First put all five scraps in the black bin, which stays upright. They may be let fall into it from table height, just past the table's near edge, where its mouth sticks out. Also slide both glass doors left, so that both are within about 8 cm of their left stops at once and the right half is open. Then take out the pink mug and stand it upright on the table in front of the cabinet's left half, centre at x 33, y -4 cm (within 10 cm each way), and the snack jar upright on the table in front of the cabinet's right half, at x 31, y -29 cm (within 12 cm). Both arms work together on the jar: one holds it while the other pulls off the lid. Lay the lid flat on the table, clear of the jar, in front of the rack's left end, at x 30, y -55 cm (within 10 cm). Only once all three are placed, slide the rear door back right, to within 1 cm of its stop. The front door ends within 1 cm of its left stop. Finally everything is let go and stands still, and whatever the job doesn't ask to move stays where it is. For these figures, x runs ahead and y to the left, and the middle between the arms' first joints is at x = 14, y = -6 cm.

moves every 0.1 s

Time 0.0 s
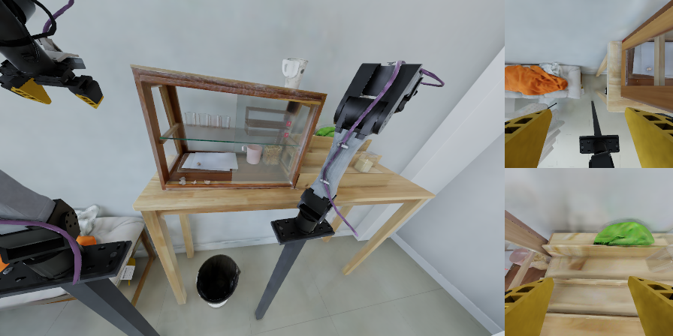C531 R608525412484553583598501518093 L378530355487588546597502523093

R504505488493510498460 L500500498501497504460
R507511477486520496460 L500500496503495508460
R496509452483532492460 L517504485507496511471
R484498431483540487460 L532504475512497513490
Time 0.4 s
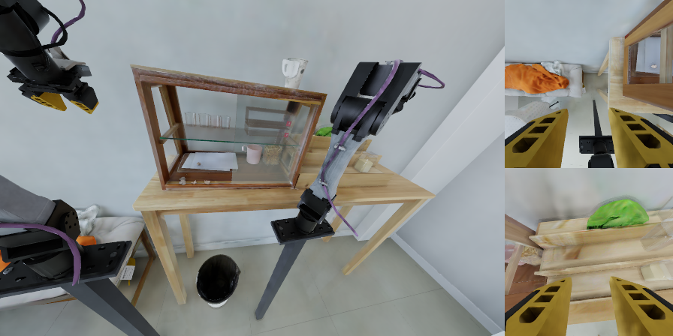C531 R610531407496564577600500505045 L380534354485588544597505523049

R472489418490543483460 L549504470520501508495
R470485415496544481475 L555505471526503503500
R466493420506539485492 L558511481528509495500
R463496427515533488500 L560514489527513490500
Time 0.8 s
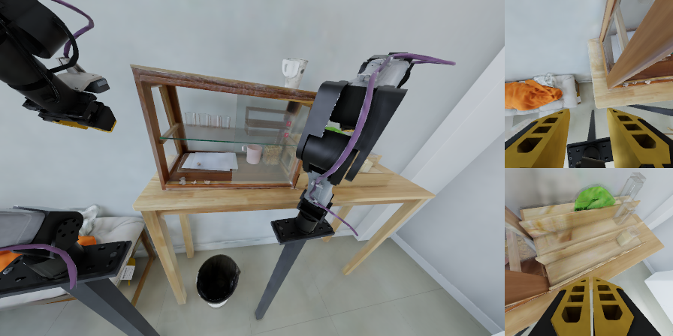C531 R592526379539561569592479467000 L405541341492577564600505506044

R452496450525513495500 L561515501523515488500
R442490471533495499500 L565515510520516487500
R437492493532479506500 L566517519516510487500
R436496509528469511500 L566516523514505486500
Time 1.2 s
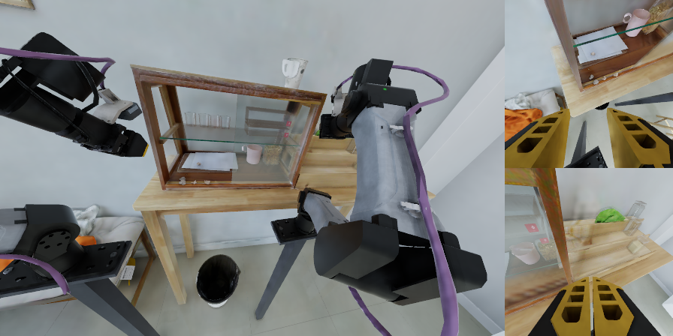C531 R569528369524540589597486480000 L428552340517569571598497479044

R447499512520473514500 L562518523512500489500
R454500511515476513500 L559524523510498493500
R466497507511483510500 L547527518508496498500
R479496504508491508500 L537524514508496500500
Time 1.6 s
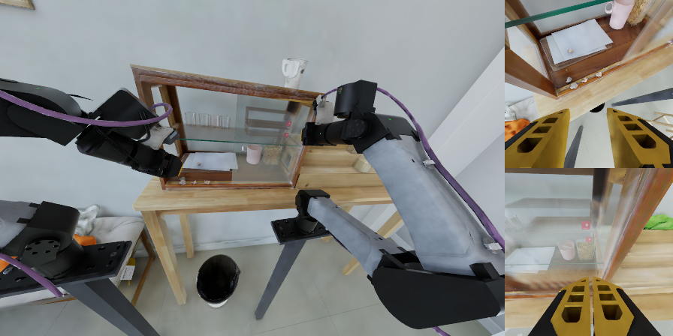C531 R552534372490535593599497511000 L446566343520569569596499473044

R493491503508498505500 L522515510507495500500
R502488502508503504500 L513509506506496500500
R506487502508505504500 L505500506506496498500
R506486501507505503500 L501498505505497498500
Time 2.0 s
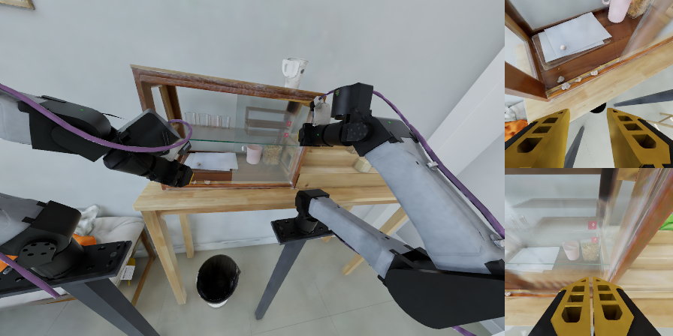C531 R550535373488534593599499514000 L451571343518569570596502473044

R506487501507504503500 L499496505504497499500
R505488501507503503500 L499495505504497499500
R503489500506502503500 L499495504504497499500
R499493500504500502500 L499495504504497499500
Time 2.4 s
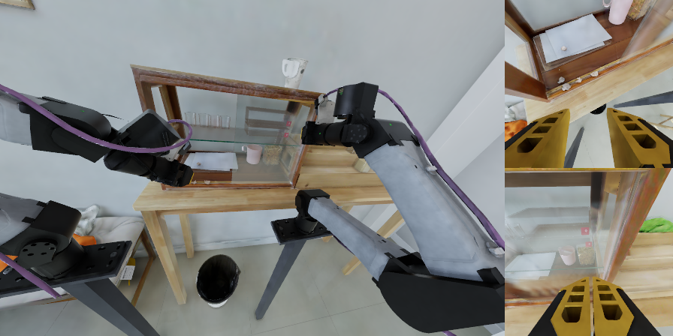C531 R553532373492529595600500509000 L451571344518567572597501474044

R496497500 L499496504503498499500
L500498502
R503501501
R504501500
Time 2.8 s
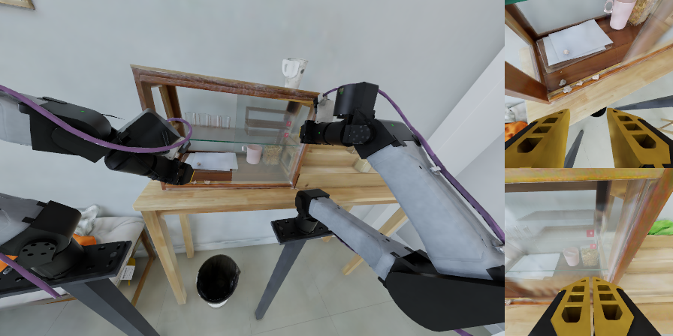C531 R551531373488528595599501512000 L451570345517566573597501476044

R502501500
hold
hold
hold
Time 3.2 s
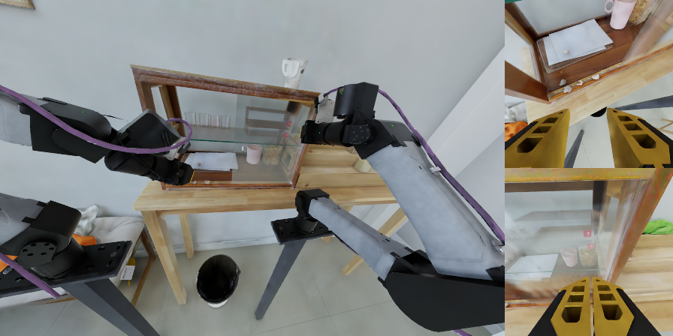C531 R552531373491528596600501509000 L451570345517566573597501476044

hold
hold
hold
hold
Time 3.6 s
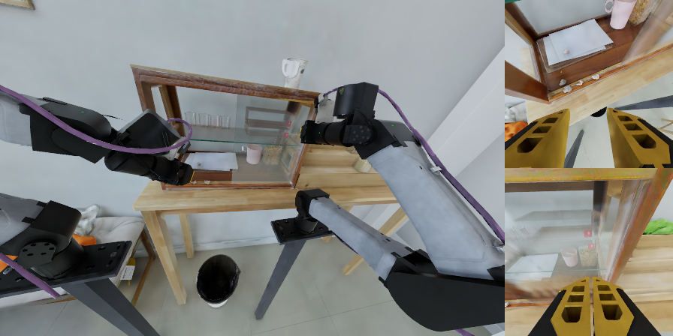C531 R552531373490528596600501510000 L451570345517566573597501476044

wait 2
L501503504497494498500
L503507508494488496500
L510518520490477496500
L516520531488469496500
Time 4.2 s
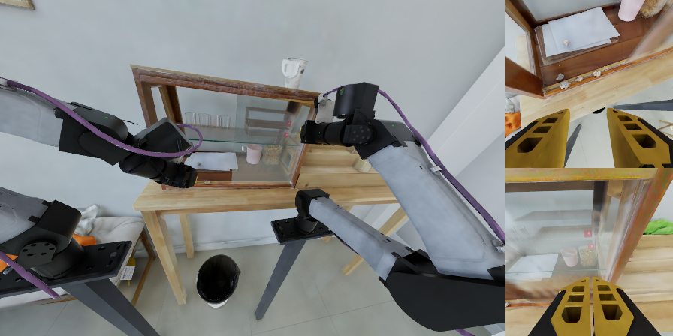C531 R552531373490528596600501510000 L453576347509571569599500487044

L521524542489463496500
L519529547491461497500
L516531545494466498500
L514531542496471499500
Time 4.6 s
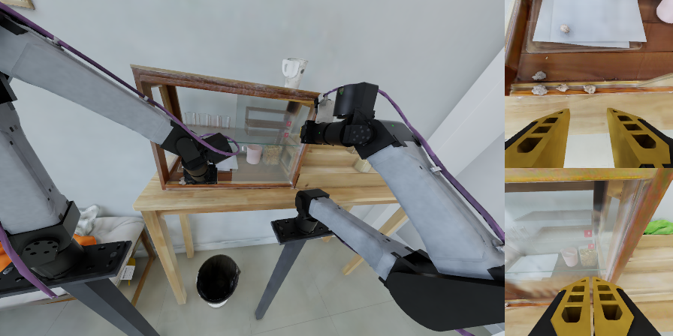C531 R552531373490528596599501510000 L464587360490578562598497520044

L507524532498480500500
L502518526500487501500
L491515514499492504500
L485514508498495506500
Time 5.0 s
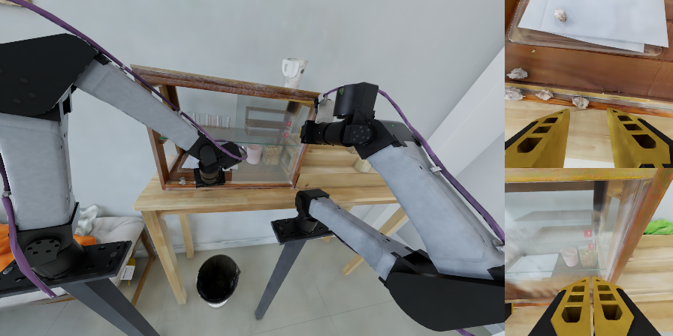C531 R552531373490528596599501510000 L466594365483579558595497532044

L487509507499496505500
L490505506499497504500
L491505505499498504500
L491505504499498504500
L491505504499498504500
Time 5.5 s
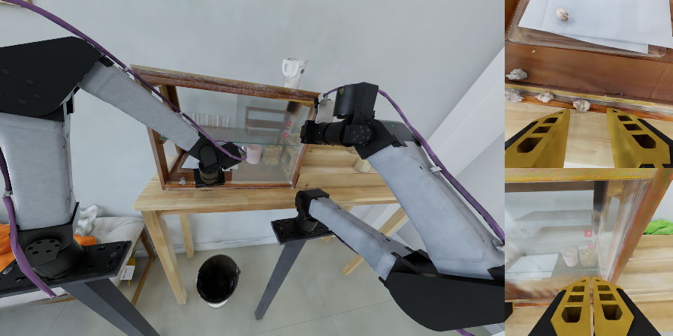C531 R552531373490528596599501510000 L465595366482579558594498533044

L490505504499498504500
L491505503499498504500
L494503502499499503500
L497501500
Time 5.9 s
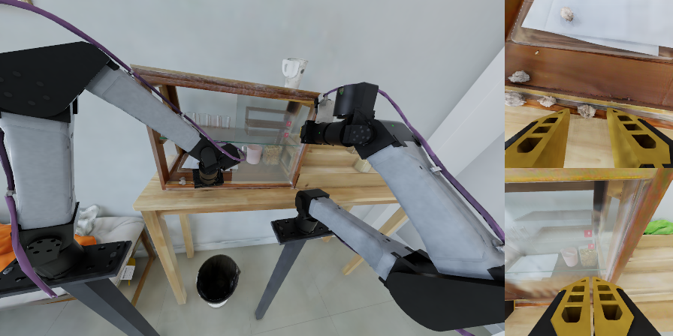C531 R552531373490528596599501510000 L463596367479579557594500535044

hold
hold
L500499500500500501495
L500499500500500501495
L500499500499500501492
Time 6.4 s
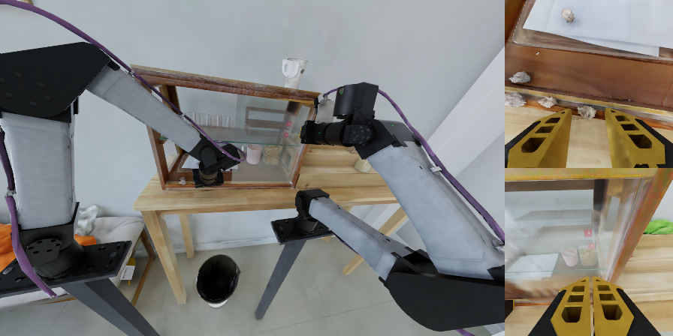C531 R552532373490528596599501510000 L463596367478579558594500535039

L501499500499500500492
L500499499499500500492
L500500499499500500492
L500500499499500500492
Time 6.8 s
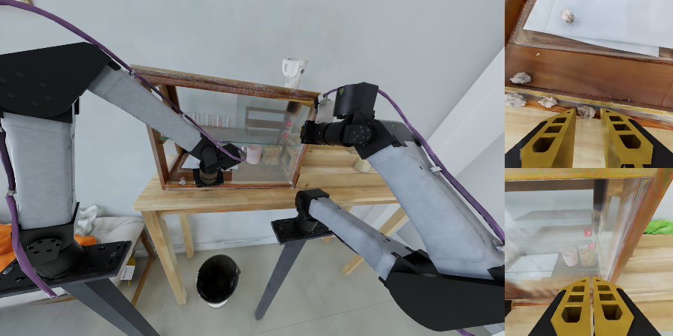C531 R552532373490528596599501510000 L463596367478579557594501535026

L500500499500500500492
L501500500500500499492
L501500500500500499492
L500500500500500499492
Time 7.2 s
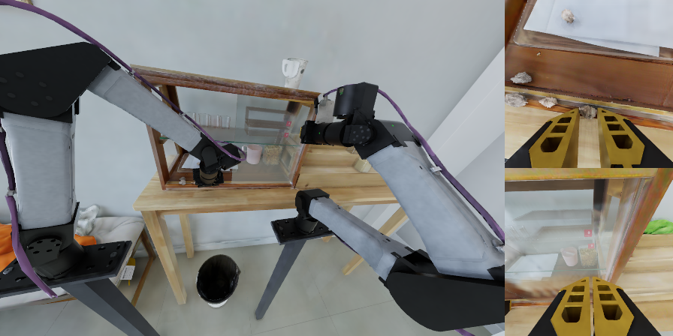C531 R552532373490528596599501510000 L463596367478579557594501535019

L500500499500500499495
L501500499500500499495
L500499493502496498506
L499497487504491498500
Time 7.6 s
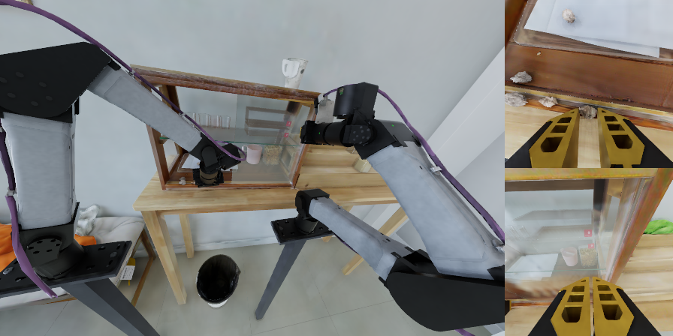C531 R552532373490528596599501510000 L463596367478579557593501536019

L502498470507488499500
L504499454509487501500
L507502443510491503500
L504506440510493506500
